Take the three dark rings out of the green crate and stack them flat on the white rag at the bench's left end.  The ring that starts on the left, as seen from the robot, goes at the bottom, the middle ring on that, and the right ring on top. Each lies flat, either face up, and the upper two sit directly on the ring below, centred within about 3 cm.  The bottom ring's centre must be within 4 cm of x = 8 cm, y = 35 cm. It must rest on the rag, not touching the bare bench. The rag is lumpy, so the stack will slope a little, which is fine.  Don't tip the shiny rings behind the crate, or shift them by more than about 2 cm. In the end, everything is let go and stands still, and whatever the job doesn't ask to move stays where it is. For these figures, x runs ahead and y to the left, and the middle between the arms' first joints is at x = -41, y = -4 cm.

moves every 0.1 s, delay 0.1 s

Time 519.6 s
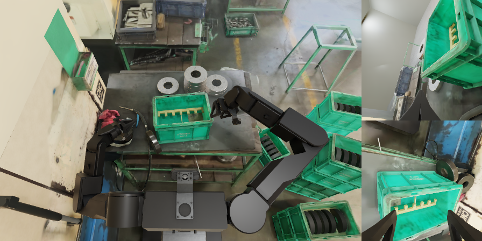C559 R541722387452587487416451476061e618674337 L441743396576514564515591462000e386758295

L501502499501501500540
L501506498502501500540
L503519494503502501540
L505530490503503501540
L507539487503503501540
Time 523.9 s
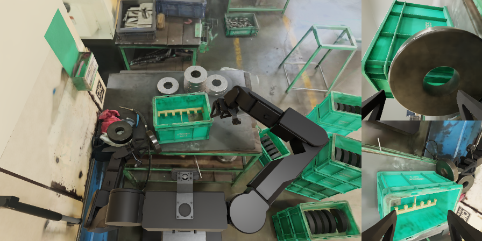C559 R541722387452587487416451476061e618674337 L453784382584505554502599487085e398770280

L514489512
L515489512503501500500
L514488513504501500500
L512489513504500500500
L508490511503500500500
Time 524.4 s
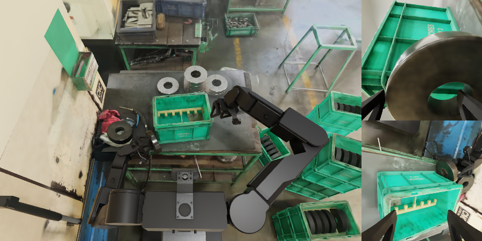C559 R541722387452587487416451476061e618674337 L459783386584505554502599488085e401772284

L507491509
L506492510
L506492511
L505492510
L504493509
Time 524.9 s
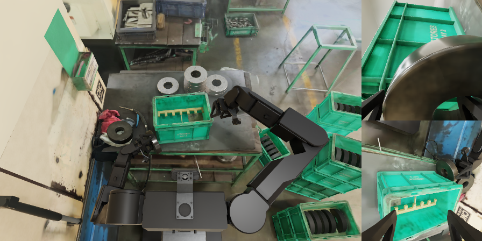C559 R541722387452587487416451476061e618674337 L462783388584504554502599489085e403773286

L504493509
L504493508
L504493508
L504493508
L504493508
L504493508
L504493508
L504493508
L504493508
L503493508
L503493508
L504493508
L504493508
L504493508
L504492510502500501496
L504490511
L504487512503500500493
L501487511503500500495
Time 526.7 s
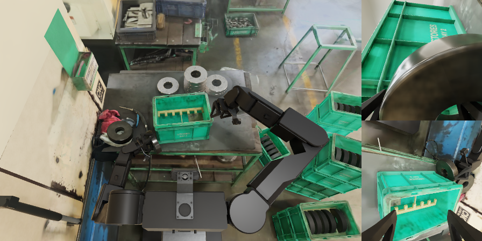C559 R541722387452587487416451476061e618674337 L464782389584505554502599489080e403774288

L501489509
L500490507
L500492506
L500492506
L500492506
L500492506
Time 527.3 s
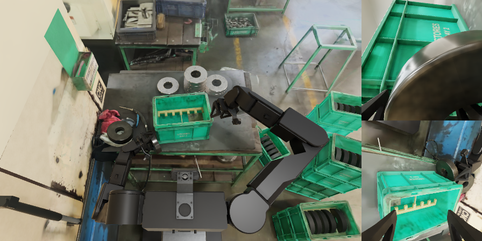C559 R541722387452587487416451476061e618674337 L464781390584504554502599489076e403774289

L500494505
L500497502
L500497502
L500498502
L500498502
L500498501
L499498501
L499498501
L500498501
L500498501
L499498501
L499498501
hold
L500501499500500500493
L500504497500500500493
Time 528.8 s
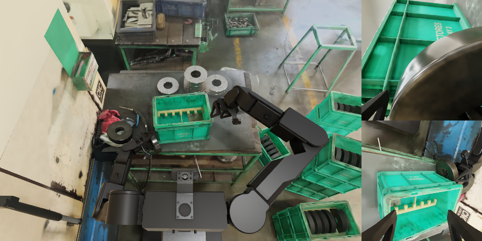C559 R541722387452587487416451476061e618674337 L464780391584504554501599490075e403773290

L500503497500500500491
L500503497500500500495
L500502497
L500501497
L500501497
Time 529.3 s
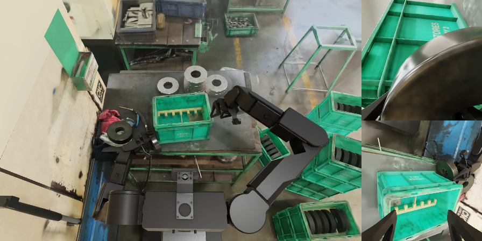C559 R541722387452587487416451476061e618674337 L464782391584505553501599489065e403774290

L501501497
L501501497500500499460
L500501497500500499460
L500501497500500500460
L500501497500500500460
L500500498500500500460
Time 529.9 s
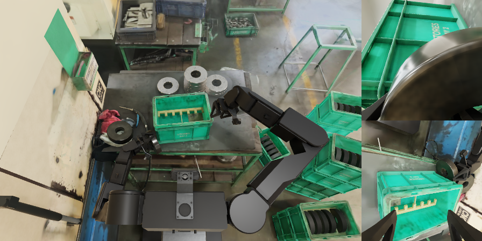C559 R541722387452587487416451476061e618674337 L465782391584505553501599490062e403774290

hold
hold
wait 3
L500491498502501499490
L500482497505501498490
L500483497505501499490
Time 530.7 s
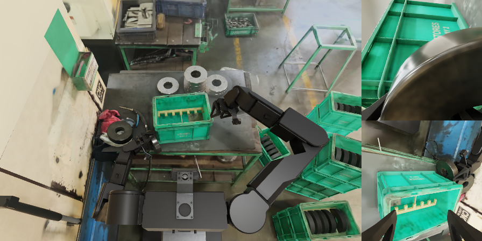C559 R541722387452587487416451476061e618674337 L464782391584504554501599490062e404774290

L501484498504501500490
L502485500503502500490
L502485500504502499490
L503485500504502499490
L503486500504502499490
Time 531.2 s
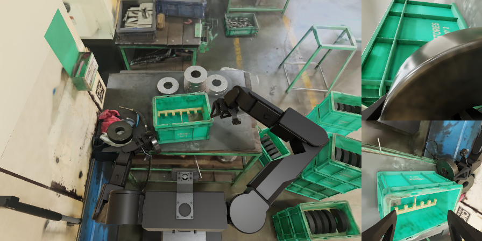C559 R541722387452587487416451476061e618674337 L464782390584504555501599490062e404774288

L502485500504502500490
L502485500504502500490
L502485500504502499490
L503485500504502499490
L503485500504502499490
L502485500504502499490
L502485500504502500490
L502485500504502500490
L503485500504502499490
L503485500504502499490
L502485500504502499490
L502485500504502500490
L502485500504502499490
L502484501504501499490
L501482501505500499490
L501482501505501499490
L501482501505501499490
L500482501505501499490
L501482501505501499490
L500482501505501499490
L500482501504501499490
L500482501504501499490
L501482502505501499490
L501482501505502499490
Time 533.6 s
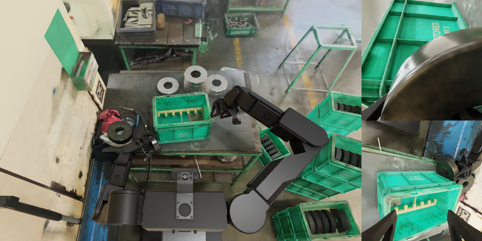C559 R541722387452587487416451476061e618674337 L464782390583504555502599490062e404774288

L501482502505501499490
L501482502505501499490
L501482502505501499490
L501482502505501499490
L500482502505501499490
L500482502505501499490
L500482502505501499490
L501482502505501499490
L501482502505501499490
L500482502505501499490
L500482502505501499490
L501482502505501499490
L501482502505501499490
L500482502505501499490
L501474502506500499490
L501466503508499498490
L501460501509500497490
L501455501510501497490
L501451501510502497490
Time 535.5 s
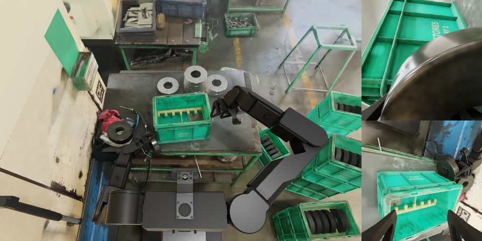C559 R541722387452587487416451476061e618674337 L464782389582505557502599489062e403774286

L502448501511502497490
L501445501512502498490
L501443502512502498490
L501441501511501498490
L501439500510501499490
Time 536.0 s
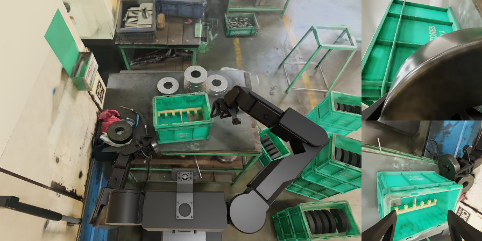C559 R541722387452587487416451476061e618674337 L463782386582510557501598482062e401773284

L503438497509502500490
L504436496508503500490
L505436495508503500490
L506436494508503501490
L506438492507503501490
